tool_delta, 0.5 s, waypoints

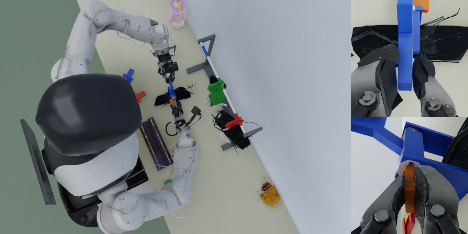R 2 1259 415, -26 0 96, 31 95 8, 8. L -24 1200 512, 24 64 -73, -96 3 -29, 11. Camera 1330, 1 97 25, 100 -1 0

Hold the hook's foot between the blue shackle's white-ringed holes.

R499499501500500381492 L499500500500500500489
